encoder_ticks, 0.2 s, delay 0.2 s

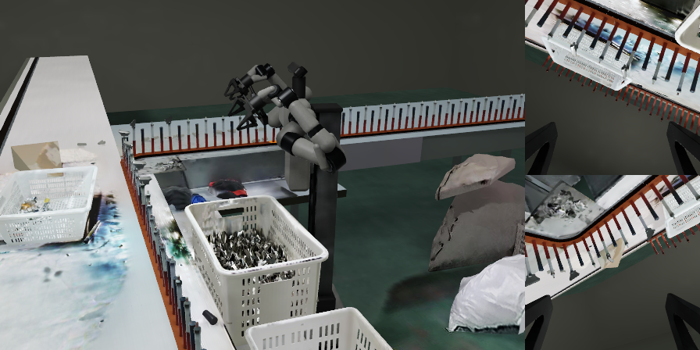R joints 44 71 127 -141 29 -39 -88, 321 -248 564, 78 0 -62, 30 88 37, 89. L joints 43 71 127 -142 28 -38 -89, 322 250 565, 78 1 -62, -31 87 -38, 90. Torso joints 640. Base. Camera 425 2154 1039, -10 -93 -34, -99 11 0
2549,2857,3491,441,2374,1599,1042,89,2543,2855,3489,436,2371,1617,1037,90,640,0,0,2048

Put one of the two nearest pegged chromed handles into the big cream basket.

2549,2857,3491,441,2374,1599,1042,89,2543,2855,3489,436,2371,1617,1037,90,640,17,-11,2042
